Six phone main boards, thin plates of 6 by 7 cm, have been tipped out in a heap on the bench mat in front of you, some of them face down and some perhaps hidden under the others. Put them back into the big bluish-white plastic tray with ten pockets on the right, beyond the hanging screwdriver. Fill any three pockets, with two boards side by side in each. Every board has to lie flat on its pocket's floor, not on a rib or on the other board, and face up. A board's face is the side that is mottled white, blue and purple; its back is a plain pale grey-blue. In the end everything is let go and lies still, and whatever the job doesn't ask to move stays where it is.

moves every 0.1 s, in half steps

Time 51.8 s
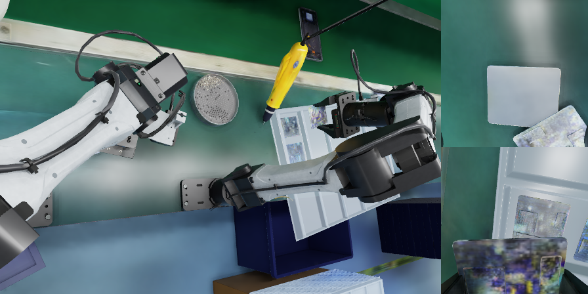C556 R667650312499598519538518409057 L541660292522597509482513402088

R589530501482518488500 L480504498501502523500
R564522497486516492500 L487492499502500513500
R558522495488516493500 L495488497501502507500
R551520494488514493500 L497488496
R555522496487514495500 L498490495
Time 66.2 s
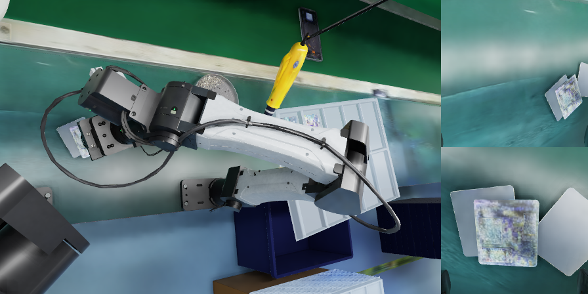C556 R532661284485599508589510545080 L479646292552579531583445500088

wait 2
R494516499497500496500
R487532499494500494500
R482548499492500489500
R480556498492500486500
R480538498493500492500
R478524499494500494500
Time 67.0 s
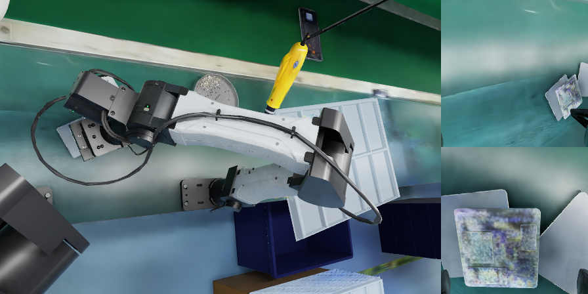C556 R532670284493600505589504545080 L479646292552579531583445500088

R478518499495500497500
R480524498494500494500
R486524497495500493500
R486522497495500493500
R486518497496500495500
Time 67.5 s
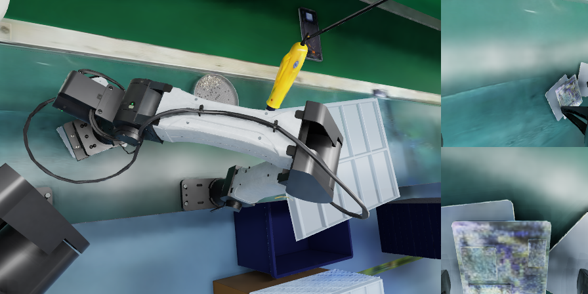C556 R530673284496600504589501545080 L479646291552579531583445500088

R488520498494500494500
R490516497496500495500
R490514497496500495500
R489512499
R489510499
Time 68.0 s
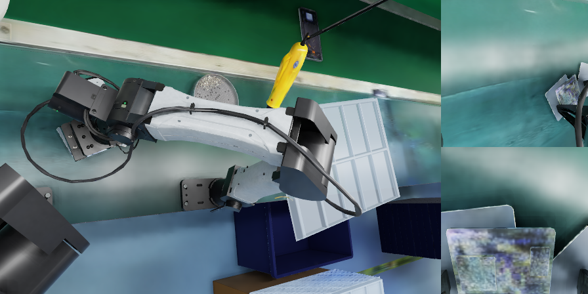C556 R530675284499600503589500545080 L479646291552579531583445500088

R490510497
R490508497
R489508499
R489508499497500498495
R490508497497500498495
R490508497497500498490
R493508496497500501490
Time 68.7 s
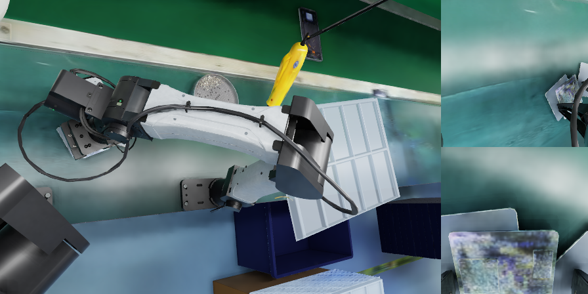C556 R530675284500600502589499545071 L479646291552579531583445500088

R497508496497500501490
R499508497497500501490
R499508497498500499490
R499508497498500499490
R501508498498500499490
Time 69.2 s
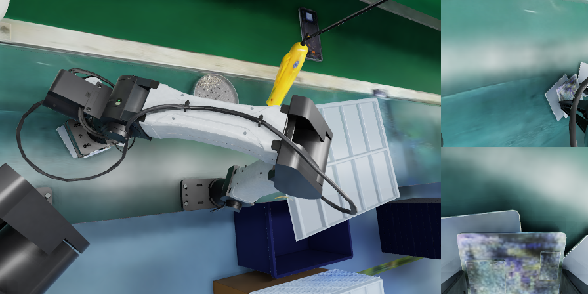C556 R529675284500600502589499545057 L479646291552579531583445500088

R501508498498500499495
R501508498498500499495
R501506498498500499495
R501508498498500499505
R501508498
R499506497
R501506498
R501506498
R499506497
R501506498
R501506498
R501506498
R501506498
R501506498
R499506497
R496492500502500505500
R490476501503500511500
R498450503504504518500
R503424506505508524500
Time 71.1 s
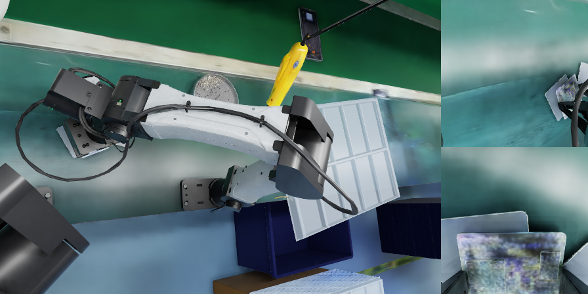C556 R528674284496600502589502545057 L479646291552579531583445500088

R525404509507512524500
R544398511507516520500
R571410512505522512500
R585424511502524505500
R595434507501526503500
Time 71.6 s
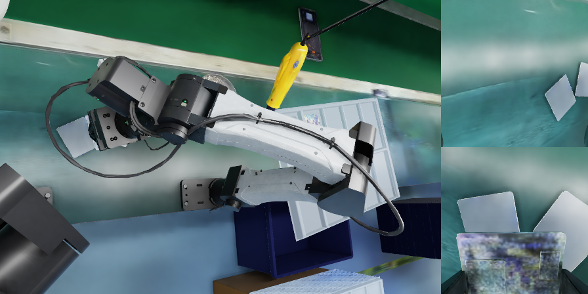C556 R533657286481598507591515538057 L479646291552579531583445500088

R597438506500526504500
R603444505501528503500
R605450506501528503500
R605460504500528500500
R608466503498530499500
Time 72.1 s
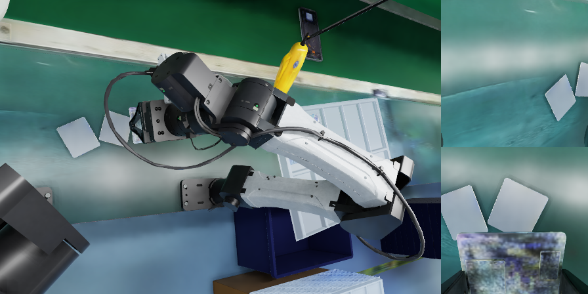C556 R549647288477597511595520523057 L479646291552579531583445500088

R613476503497530496500
R613484503497530494500
R614494504496530491500
R612500505495530488500
R610506504494528485500
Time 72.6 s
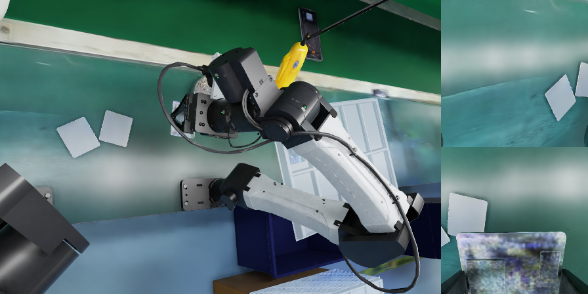C556 R567644293482597515598519500057 L479646292552579531583445500088

R607510505493528484500
R605512504491526483500
R603512505491526483500
R602512502490524485500
R601512499492524486500
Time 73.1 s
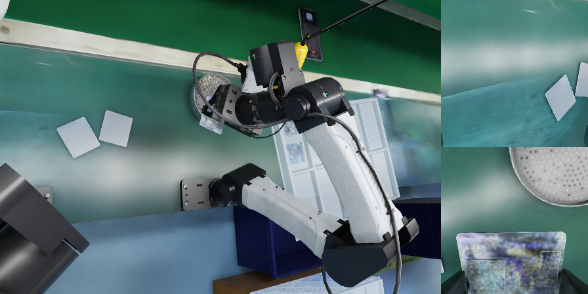C556 R585646299492599514596512476058 L479646292552579531583445500088

R600512494492524486500
R596512492492524489500
R597512490493524487500
R596510487495524488500
R596508485496522486500 L523506499502514508500
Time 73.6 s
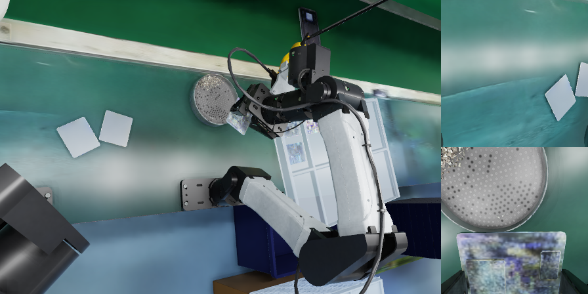C556 R604648301498599511588507453058 L479646292552580531583445500088

R596506485498522487500 L546510500504526518500
R596506485498522487500 L564516497506536526500
R593506485498520487500 L568520492507538529500
R593504485498520487500 L560526490507536529500
R592502487498518487500 L555528492508534527500
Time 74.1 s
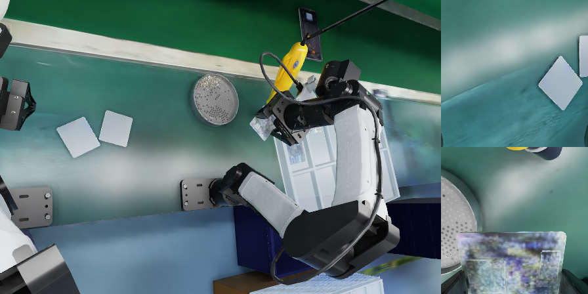C556 R622651300504600509577502436058 L492648291547586521587459473088

R594498488500518488500 L551528492508532527500
R595494494500518488500 L548528492509532528500
R598488497501518487500 L547528494509532528500
R597488499501516487500 L547528494511532529500
R597490494500516488500 L546528496513530530500
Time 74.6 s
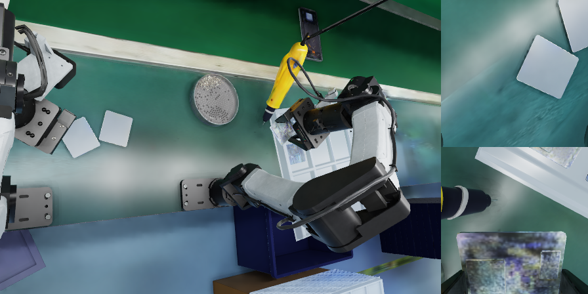C556 R640653300507600505566499425058 L506652287537592512580475446088

R596492492501518489500 L544528495514530528500
R596492492500518491500 L540528497517528528500
R596492492500518491500 L538528501518528529500
R596492492500518491500 L536526502521528528500
R595494489500520491500 L534524505522528526500
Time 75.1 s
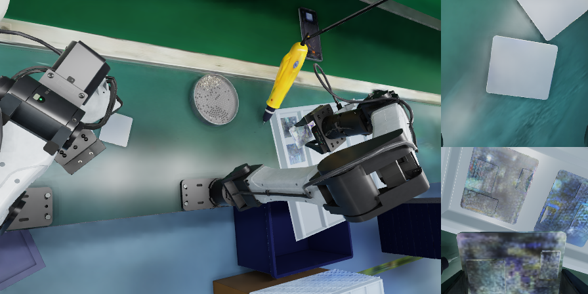C556 R659656299508600504555499416057 L516656283525596510563492423088

R595494486500522491500 L529528505519526527500
R595494486502522492500 L528532507515526527500
R593494485502524492500 L517524510513514518500
R593492485502526492500 L506514515510504510500
R562488487502518492500 L500504516512498502500
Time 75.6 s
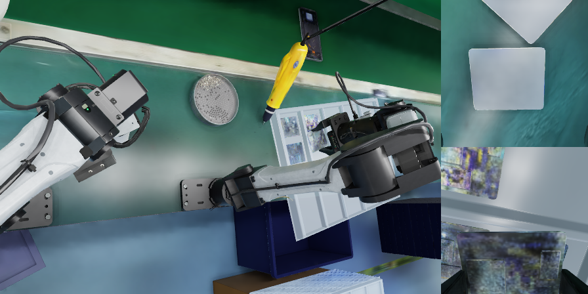C556 R677659298510599503542499409057 L521659282514598511551502414088

R557488488503520495500 L500504512509498500500
R549488486503520495500 L501504510507498499500
R556490486502522497500 L501504507507498499500
R538488485502518497500 L502504505
R533488486502514497500
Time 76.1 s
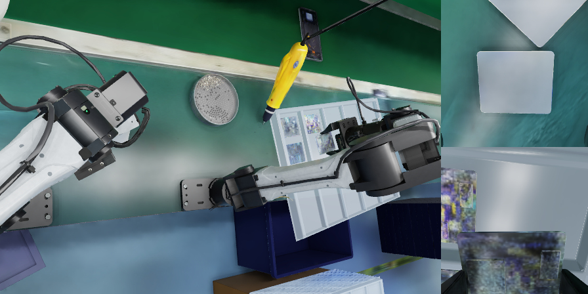C556 R686661297511599503534499406057 L521660283513598514552505415088

R527488488501514498500
R529490489501514498500
R526490487501514498500
R521488487501512498500
R522486489501512498500
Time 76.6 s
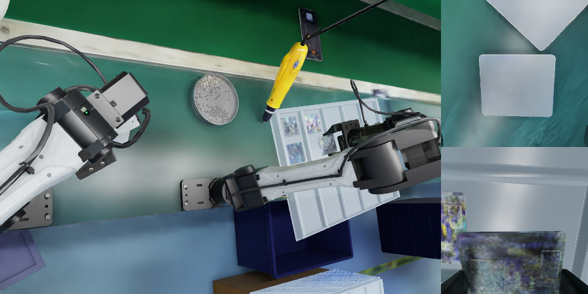C556 R690663297511599503530500404057 L521660284514598515552506415088

R522488489501512498500
R520488488501512498500
R514486487501510498500
R510482487501508498500
R508480490501506498500
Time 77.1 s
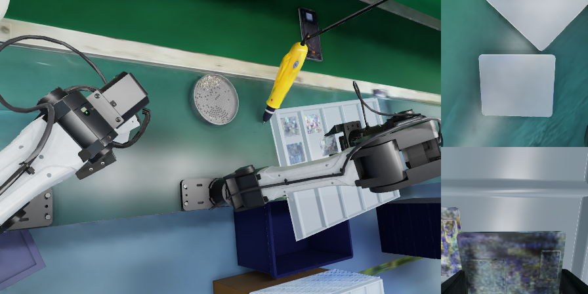C556 R692664297511599503527500404058 L521660284514598515552506415088

R506482490501506498500
R506482490499506497500
R504482489499506497500
R501484489
R500486491
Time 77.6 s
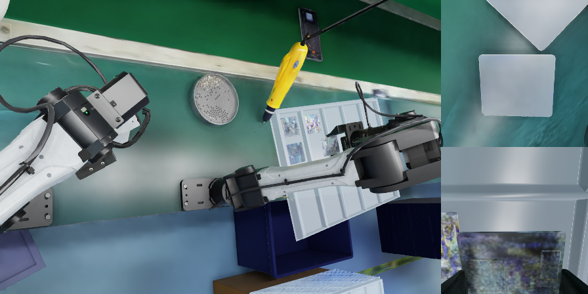C556 R693663296512599504525501403058 L521660284514598515552506415088

R498488495
R499488497
R500488500
R500488500
R501490498
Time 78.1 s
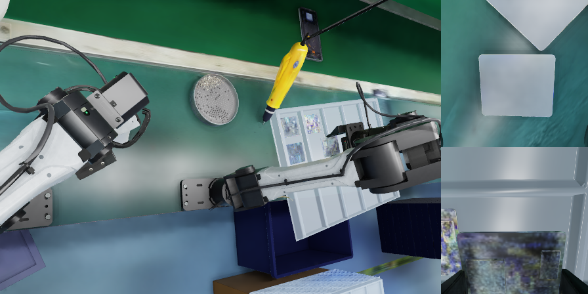C556 R693662296511599504524501403058 L521660284514598515552506415088

R503492499
hold
hold
hold
R500506500499500502500 L502506501503500495500
R500510500498500503500 L506512506508500490500
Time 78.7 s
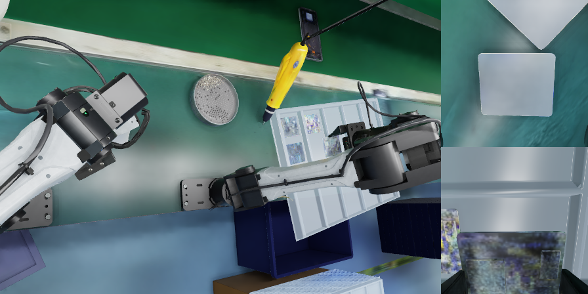C556 R693661296512599504524501403058 L521661283514598515552506415088

R500514500 L510516510510500487500
R500520500499500506500 L516516516511500488500
R498526499498500508500 L520514518508500490500
R497530501497500510500 L522514519504500493500
R497534501496500511500 L520514518498500499500
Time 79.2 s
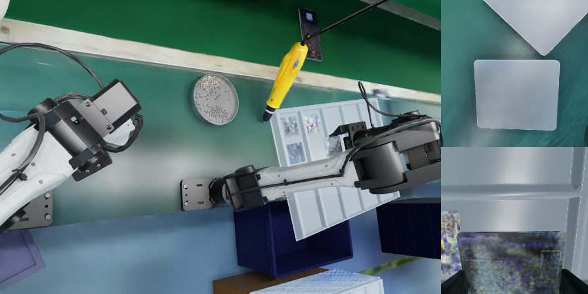C556 R694661296512599504524500403058 L521665284516597518552507415088

R496538500496500511500 L516518516493502505500
R494540499496500511500 L514518512489502508500
R494538499496500511500 L517512514490500506500
R494540499496500511500 L520506518491500504500
R496540500496500511500 L522504519494500503500
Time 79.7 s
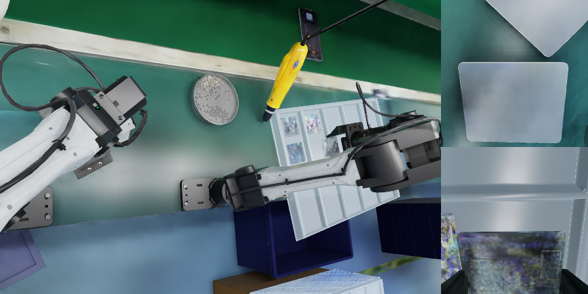C556 R693664296510600502524500403058 L521670284507599508552503415088

R496538500496500511500 L518508517491500504500
R496538500496500511500 L517510514491500504500
R494538499496500511500 L516512513490500506500
R492538498496500511500 L516514513490500506500
R492534498497500510500 L514508512494500503500
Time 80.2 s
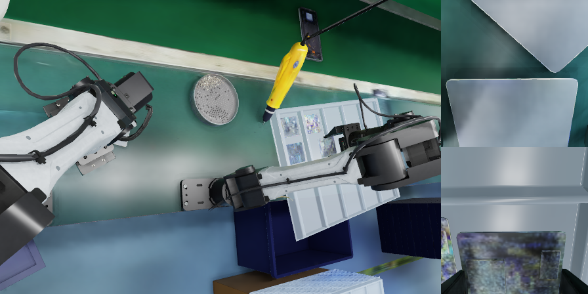C556 R694666296507600502524500403058 L522674284500600501551500414088

R494534499497500510500 L512506511496500500500
R494536499497500510500 L509508509497500501500
R494542499496500511500 L509508509
R494544499495500513500 L510508508
R494546499495500513500 L509508509
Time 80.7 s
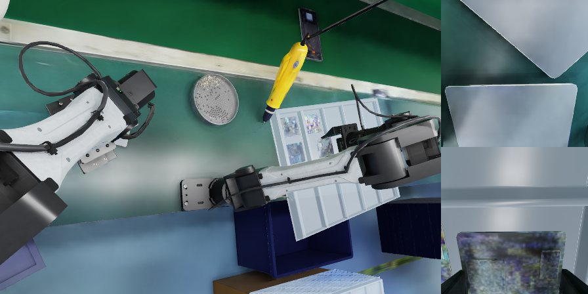C556 R694669296505600501524499403058 L522674285499600499551500414088

R494542499496500511500 L509508509
R492538498496500511500 L509508509
R492532498497500510500 L509508509498498499495
R494530499498500508500 L509508509498498499495
R492528498498500508500 L509508509501498498490
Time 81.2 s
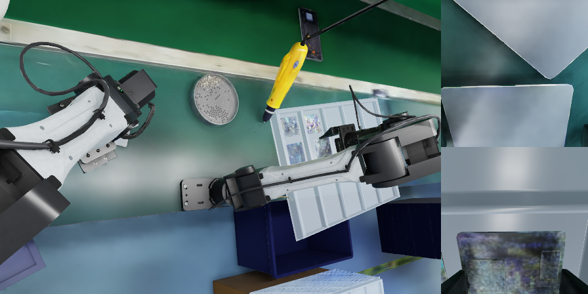C556 R694670296504600500524499403058 L523674284499600497551498414082

R492528498498500508500 L508506511501498498490
R492528498498500508500 L507506513503498499490
R492528498498500508500 L504506509502498501490
R492524498498500508500 L502506508500500500490
R494516499 L501506507502498501490
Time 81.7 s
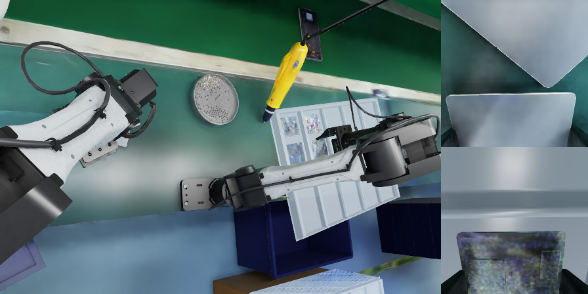C556 R693673296501600499524499403058 L524674285501600498551498414066

R497506501 L499506506499498502490
L500506504500500500495
L500506504502500501495
L500506504502500501495
L500506504502500501505
L500506504
L500506504
L500506504
L500506504
L500506504
L500506504
L500506504
L500506504
L500506504
L500506504
L500506504
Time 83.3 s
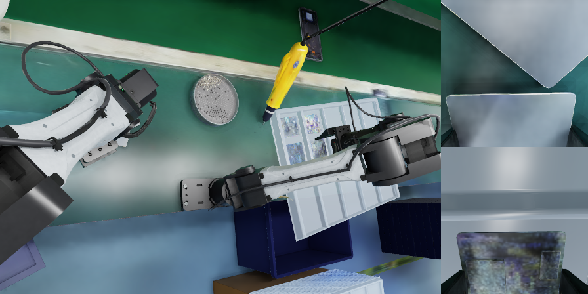C556 R693674296500600499524499403058 L524674285500600498551498414066

R498500499500500500514 L503496506505500496500
R500500500500500500509 L508486511509500491500
R500500500500500500505 L514464517518500485500
L520444522525500475500
R502484501500500496500 L521426521525502472500
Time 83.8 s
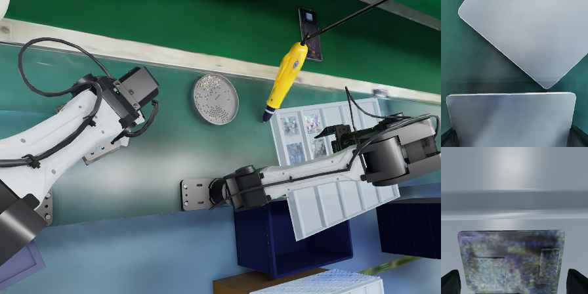C556 R693674296500600499524499403067 L526669287509599507551501414066

R505470503503500490500 L516424511518502471500
R499444506507498488500 L511424504512504475500
R491418509511498484500 L512420500510506474500
R475400511514496483500 L517412498510510469500
R456398512516494488500 L517410494512510466500
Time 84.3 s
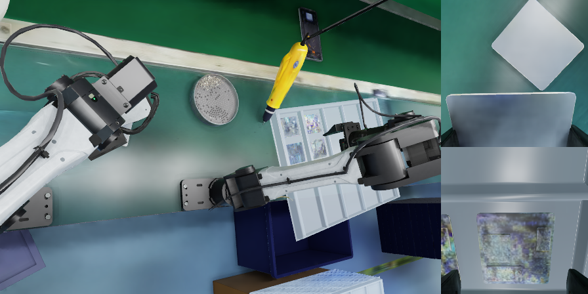C556 R693664296507600503524501403067 L528656290525595518551503414066

R438414509514492496500 L518412492512512463500
R426430509513490501500 L520414488511514460500
R417438513514488503523 L527424492512516458500
R414438514514488503523 L532430495511518456500
R413438516517486503513 L538440501512520454500
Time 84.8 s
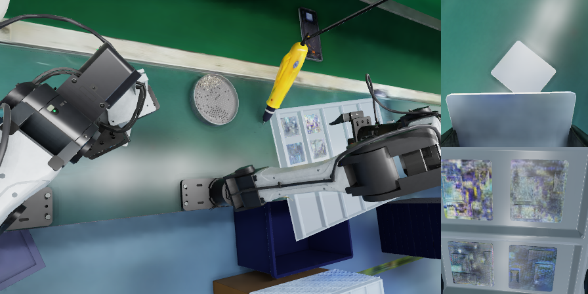C556 R681650298508599512527509404089 L530645290546586523547498412066

R412442515517486503500 L544448508516520451500
R407450515518486505500 L549458511517522450500
R406454516517484507500 L550464512517522450500
R402462519517484510500 L550458517519522449500
R400468520519482511500 L549450518523524446500
